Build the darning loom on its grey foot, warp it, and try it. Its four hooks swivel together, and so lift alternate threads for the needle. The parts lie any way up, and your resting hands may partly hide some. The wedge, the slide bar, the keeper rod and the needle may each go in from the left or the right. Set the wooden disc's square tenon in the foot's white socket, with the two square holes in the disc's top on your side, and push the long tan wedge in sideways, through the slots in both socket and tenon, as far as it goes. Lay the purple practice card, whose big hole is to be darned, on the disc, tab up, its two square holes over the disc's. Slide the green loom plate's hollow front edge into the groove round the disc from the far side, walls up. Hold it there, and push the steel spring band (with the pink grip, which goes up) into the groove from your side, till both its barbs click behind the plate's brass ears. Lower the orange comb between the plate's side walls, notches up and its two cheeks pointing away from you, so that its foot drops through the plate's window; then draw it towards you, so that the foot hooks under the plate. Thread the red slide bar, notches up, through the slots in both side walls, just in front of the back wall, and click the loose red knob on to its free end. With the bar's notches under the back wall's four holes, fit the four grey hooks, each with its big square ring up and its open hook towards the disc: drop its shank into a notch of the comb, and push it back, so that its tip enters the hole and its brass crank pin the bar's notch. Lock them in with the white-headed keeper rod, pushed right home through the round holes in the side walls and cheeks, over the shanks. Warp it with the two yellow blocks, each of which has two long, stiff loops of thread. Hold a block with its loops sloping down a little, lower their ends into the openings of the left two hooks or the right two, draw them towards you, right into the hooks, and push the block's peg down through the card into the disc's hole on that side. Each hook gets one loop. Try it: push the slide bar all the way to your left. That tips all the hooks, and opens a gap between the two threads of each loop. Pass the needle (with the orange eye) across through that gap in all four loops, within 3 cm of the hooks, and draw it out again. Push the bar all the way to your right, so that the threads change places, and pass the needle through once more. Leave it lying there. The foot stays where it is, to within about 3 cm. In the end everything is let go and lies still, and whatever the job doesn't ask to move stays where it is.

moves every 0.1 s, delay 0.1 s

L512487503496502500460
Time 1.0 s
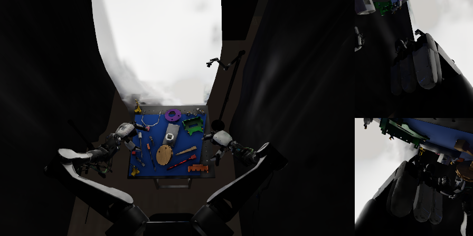C558 R543785375412540476534521408097 L449770383593533484527469591094

R499500498 L525473505492504500460
R499501498 L532480509489503502460
L531496513486501505466
L533511509484503508478
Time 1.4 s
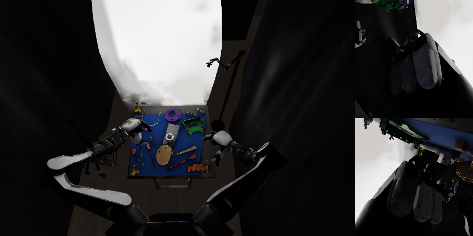C558 R543785375412540476534520408097 L460765386591534475531484594043

R498500499 L537515506485505509489
L537515504487506509500
L537514501487507510500
L535512498489509511500
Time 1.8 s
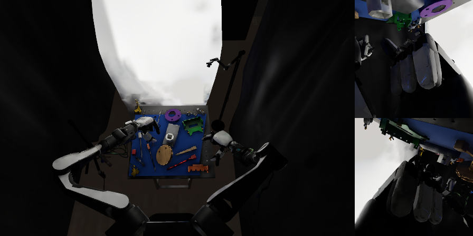C558 R543785375412540476534520408097 L472772387583540462538507592033

L534510495490510511500
L532507492490510510500
L530506491491511510500
L528503490491512510500
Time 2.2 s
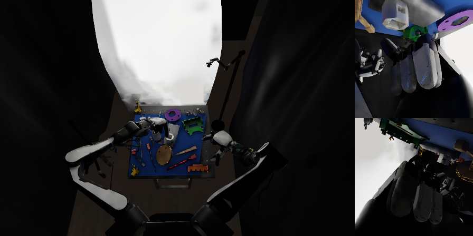C558 R543785375412540476534520408097 L482776384570548446548524584033

L526502489492512511500
L524500488493512511500
L522500487493513510500
L521499486493514510500
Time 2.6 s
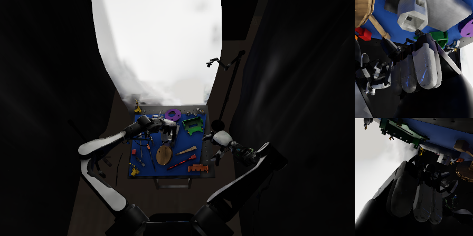C558 R543785375412540476534520408097 L490777380551552431557539572033

L519498486494513510500
L518497485495514510500
L516496484495514510500
L515496484494514509500
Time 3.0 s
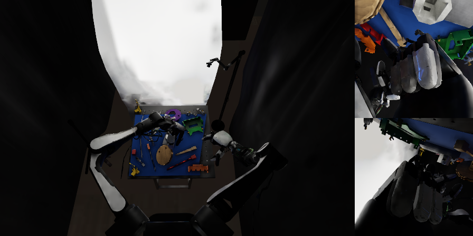C558 R543785375412541476534520408097 L495776374529553420563552558033

L514495485494515509500
L512495486495514509500
L511495486495514508500
L509496485495515508500
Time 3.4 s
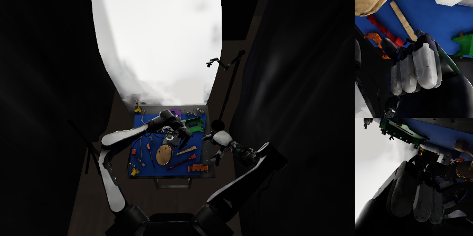C558 R543785375412541476534520408097 L499775369505550414566563541033

L507497485495515508500
L504499486495515507500
L502501487494515507500
L497504492496510505500
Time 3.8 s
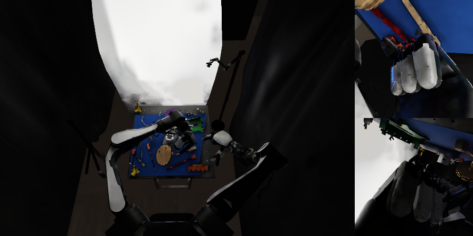C558 R543785375412541476534520408097 L500775364481545413566572522033

L494506496497506503500
L492506498498503502500
L492505500498502502500
L492505500499502502500
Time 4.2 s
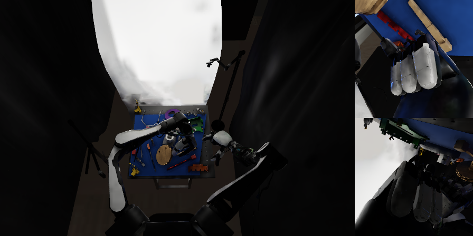C558 R543785375412541476534520408097 L498777363473542413566574515033

L492504500499501502500
L492504499499502502500
L493503499
L496502500
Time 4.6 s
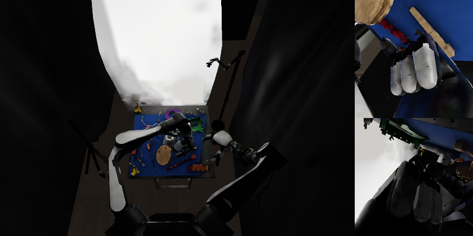C558 R543785375412541476534520408097 L496779362470540414565575513033

L497500500
L498500500
L498500500
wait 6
L494503502
L489507503
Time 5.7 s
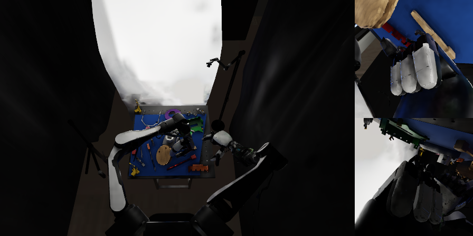C558 R543785375412541476534520408097 L495780362470540414564576512033

L487509503
L488508503
L491506503
L493505502501500500500
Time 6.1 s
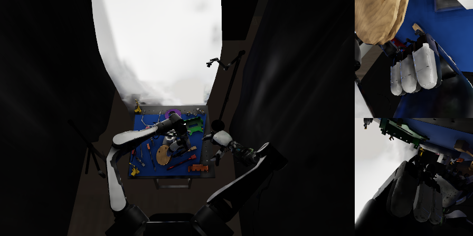C558 R543785375412540476534520408097 L490782364469540413564576512033

L495504501
L497503501
L499502502
hold
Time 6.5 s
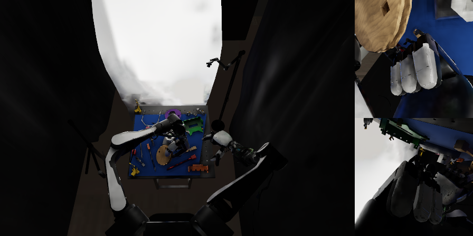C558 R543785375412540476534520408097 L488783364469540414564576512033

L500501501500500500469
L501501501500500500469
L501501501500500500482
L500500500500500500489
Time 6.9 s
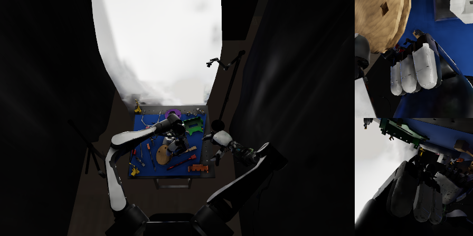C558 R543785375412540476534520408097 L488784364469540413564576512015

L500500500500500500489
L500500500500500500489
L500492500
L500483500
L500477501
L500475500
L499484499
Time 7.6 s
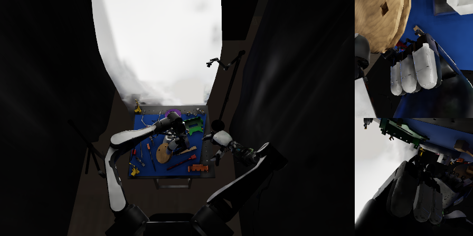C558 R543785375412540476534520408097 L488777365469541414564576513015

L499493499
L499497499
L499498499
L500498499
L500498499
L500498499
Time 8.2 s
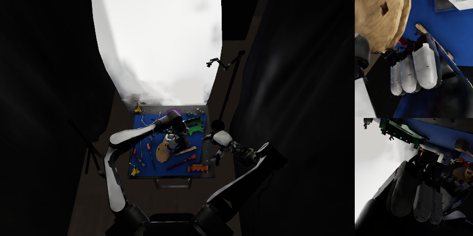C558 R543785375412540476534520408097 L488776364468540414564576512015

hold
hold
hold
hold
R500496507495505500460 L500496501497492499490
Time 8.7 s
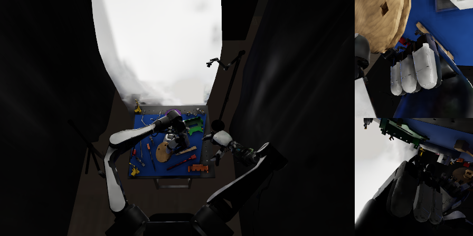C558 R543785375412540476534520408097 L488775364469540414564576512015

R500492514490510500460 L500493502495485498490
R501492517489512500460 L498492506494481498490
R501494518489513501460 L498493509494481498490
R500497515488512502469 L499494510494481498490
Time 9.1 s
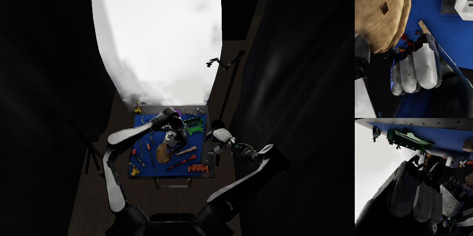C558 R543784380408536483520506402045 L489772365490533406562576520015

R498498512487512503482 L499494510494481498490
R498497510487512503494 L499494510494481498490
R497497508487511503500 L499494511494481497490
R496496507487510504500 L499494512494481497490
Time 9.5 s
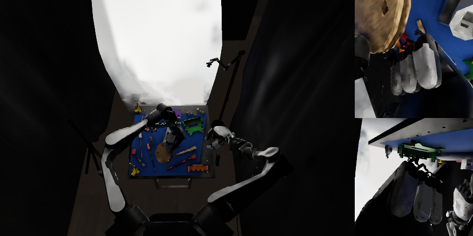C558 R542783384405529493504488401028 L489770367516523404557577528015

R495496506486510505500 L499494513494481498490
R495496504486510505500 L499495513494481498490
R494496503487510505500 L499496513493481497490
R493495502487509505500 L499496513493481497490
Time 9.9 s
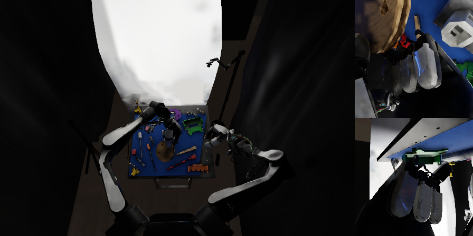C558 R540782386402522502492469405028 L490767372541513410551578535015

R491493500486509506500 L499496514494481498490
R490493499486509506500 L499496514494481498490
R490492498485508507500 L499496513494481498490
R488491496485507508500 L499496513494481498490
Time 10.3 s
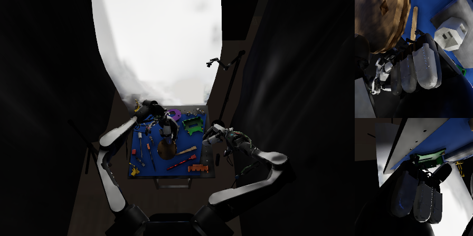C558 R536780386401512511484449415028 L491765376563504423543581540015

R489491495486506506500 L499496513494481497490
R488490494485506507500 L499496512494482497490
R487489493485506507500 L498496512494482498490
R486487492485506507500 L499496512494482498490
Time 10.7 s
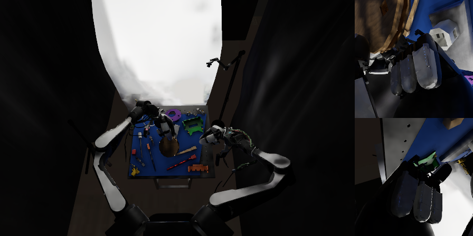C558 R532776384402505519483431429028 L491763381581496442534584542015

R485487491485504507500 L499496511494482497490
R484486489485503507500 L499497511494482497490
R483485489484504507500 L499497511494482497490
R482483488484503507500 L499497510494482497490
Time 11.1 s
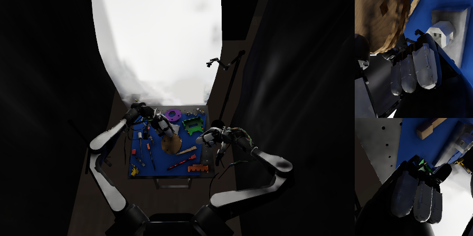C558 R526771381403500525486417447028 L492761386593489466525587541015

R481482486484502507500 L499496509494482497490
R487489491490501504500 L498498505497489498490
R487492492493500502500 L498499503498493499490
R486492493494500502500 L500499504497492499490
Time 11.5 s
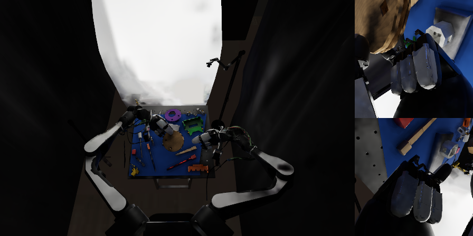C558 R521766377404498529490408461028 L492760388598485484520590539015

R485491492494499503500 L500498504498492499490
R487493493495499503500 L500499503499494499490
R490495495495500502500 L500499503499495499490
R492496496497500501500 L500500502499496499490
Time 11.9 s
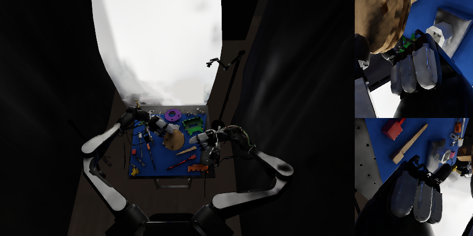C558 R516763375404497529494405468028 L492760389599484494517591538015

R495498498 L500499504498491499490
R497499499 L500498506495485498490
L499498503497490498490
L499499502497490499490
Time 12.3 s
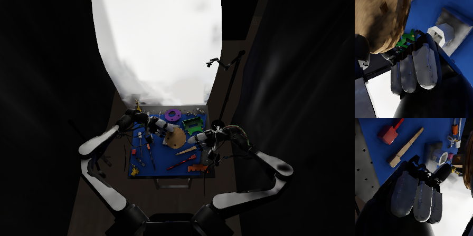C558 R515763375404496529494405469028 L492759391598483508513593535015

L500499505495484498490
L500498503495483497490
L499499500495483498490
L499499499498490499490
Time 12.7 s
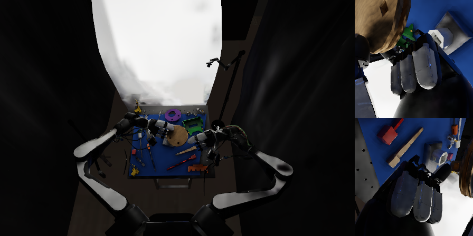C558 R515763375404496529494405469028 L492759393592483534507596529015

L500499497
hold
hold
hold
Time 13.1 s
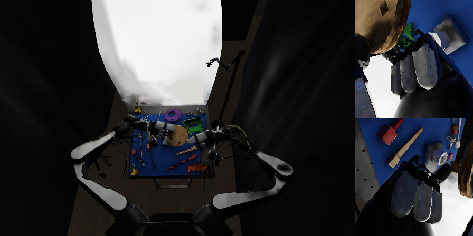C558 R515763375404496529494405469028 L492759392592483536506596529015

hold
hold
hold
hold
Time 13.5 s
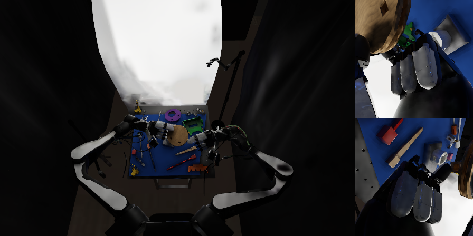C558 R515763375404496529494405469028 L492759392592483536507595529015

R493500499
R487500499499500500500
R487500498
R488500497
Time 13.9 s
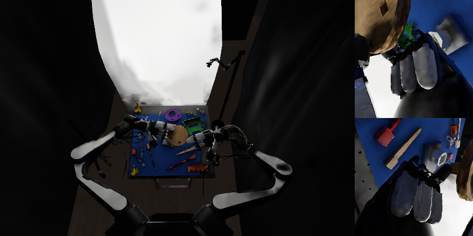C558 R512763375404496529494405470028 L492759392592482536507595530015

R490501498499499499500
R491501498
R492500498
R493500499
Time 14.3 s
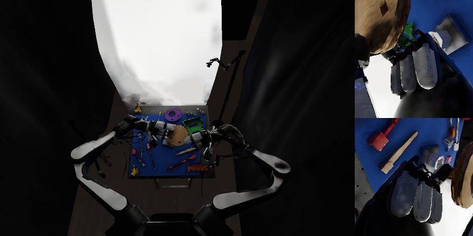C558 R509763375404498529494404471028 L492759392592482536507595530015

R493500500
R493500500499499500500
R494500500
R496500500
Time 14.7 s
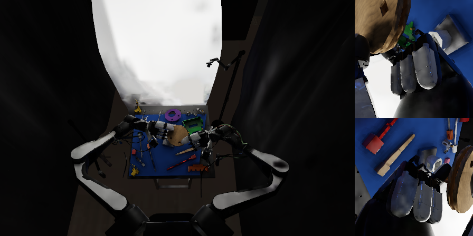C558 R506763374404498528494404472028 L492759392592482536507595530015

hold
R500500500500500500473
R501500500500500500473
R501500500500500500486
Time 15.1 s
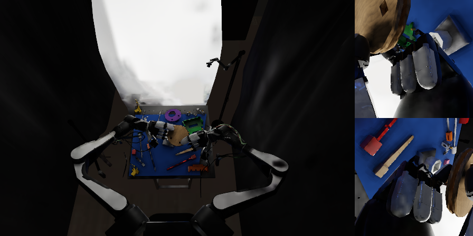C558 R506763374404498527494404472015 L493758392592482536507595529015

R500500501500500500488
R500500500500500500488
R500500500500500500488
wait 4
L499500500500500500514
L499500500500500500511
L500500500500500500508
L500500500500500500505
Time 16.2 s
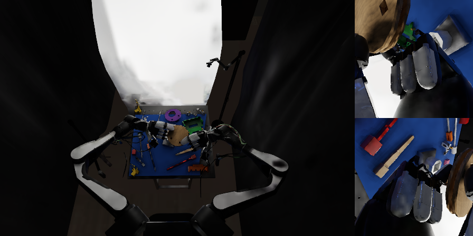C558 R506763374404498527494404472015 L492758392592482536507595529017

L500500500500500500505
L500500500500500500505
L492498505
L485497510
L482497514
L488498510
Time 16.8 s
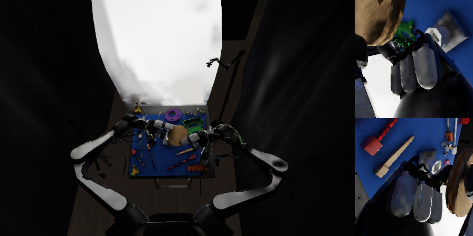C558 R506763374404499527494404472015 L489758395592482535507595530018

L491499507
L492500505
L492500506
L493499505
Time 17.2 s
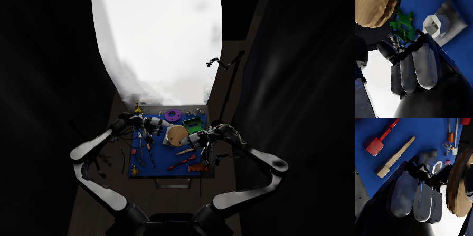C558 R506763374404499527493404472015 L485757398591482536507595530018

L494499504
L494500504
L494500505
L496500504
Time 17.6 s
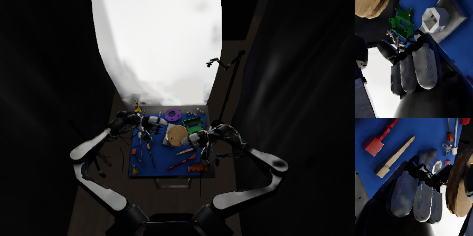C558 R506763374404499527494404472015 L482757400591482536507595530018

hold
hold
L501500498
hold
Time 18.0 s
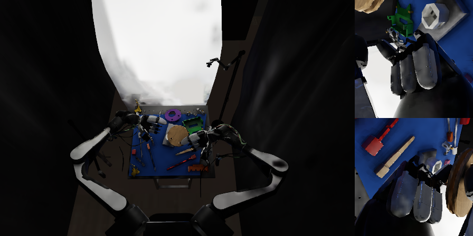C558 R506763374404499527494404472015 L482757400591482537507595530018

hold
hold
L497500501506505500500
L493500503512510500500
L489501507514509500500
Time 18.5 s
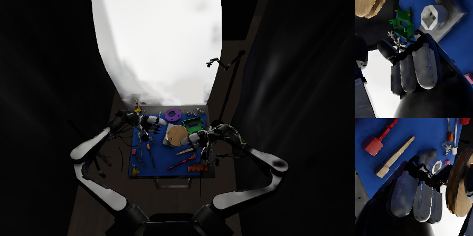C558 R506763374404499527494404472015 L481756399594479526510592537018

L487502508514509501500
L487502505514509501500
L487502505514509500500
L487502503514509500500
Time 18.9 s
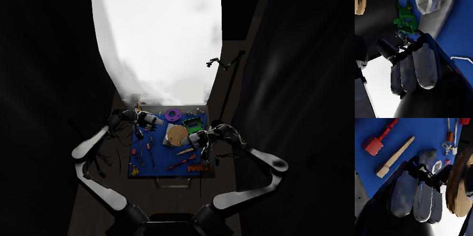C558 R506763374404499527494404472015 L477757400597476505518582554018

L486503504514508500500
L487503502514509500500
L486504502514509501500
L487503501514509501500
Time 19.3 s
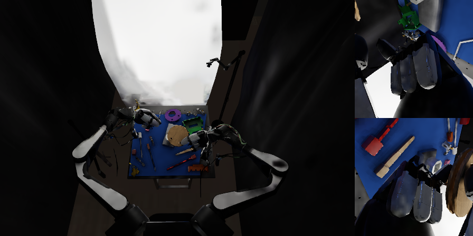C558 R506763374404499527494404472015 L471758400596477485527569567018

L487503500514509500500
R501503502494495501490 L487503500513509500500
R501505504488490501490 L487504500513509501500
R489507517487491500490 L488503499512509501500
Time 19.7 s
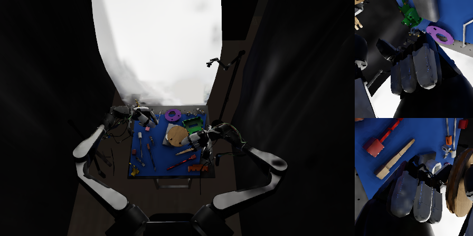C558 R507764374402499520496402479015 L466759400592483466538554575018

R476508525488491500490 L490503498511508500500
R471505523491491501490 L492502499508506500500
R471510518490491502490 L492502499508506500500
R474514515489491501490 L491503498509507500500
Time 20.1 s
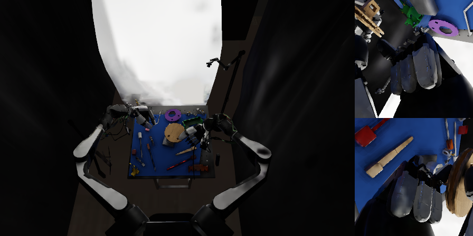C558 R501766383400500510500400491015 L463760399588489453547542578018

R477516513490492500490 L492502498508506500500
R483511506494494500490 L495502499504503501500
R489504500497497500490 L494502499506505500500
R495500497 L491503497512510501500
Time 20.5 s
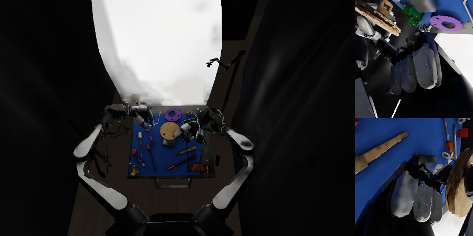C558 R495771388400500504500400499015 L461761398583495445554534577018

R498500497 L490503497513511501500
R499499498 L491502497512510500500
R500499498 L495500498507506499500
L495501498507505500500
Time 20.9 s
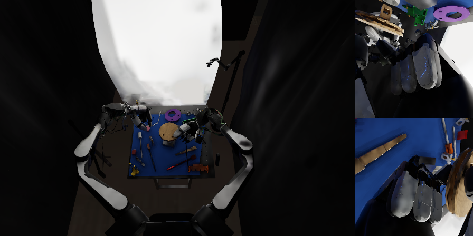C558 R495771387400500503500400500015 L457762397575505434564521574018

L493503498511508501500
L495501498508507500500
L495500498509507500500
L495501498513510501500
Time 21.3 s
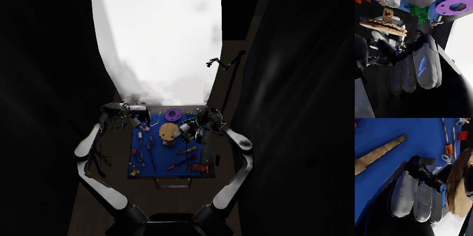C558 R495771387400500503500400500015 L455763397567516428572511569018

L496500498513511501500
L497500499513511500500
L499500499508506500500
hold
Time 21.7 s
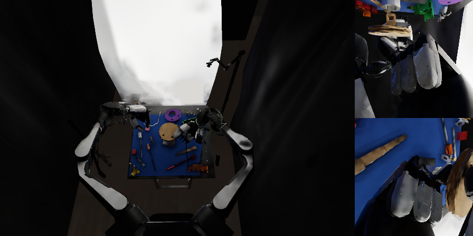C558 R495771387400500503500400500015 L454763396557530423580500559018

hold
hold
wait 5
R499503501500501501490
R499505502
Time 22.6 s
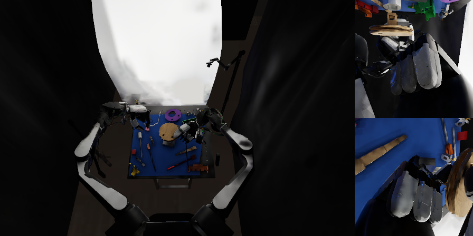C558 R495771387400500503500400500015 L454763396556530423581500559018

R499508501
R500509501
R500507499
R500505499
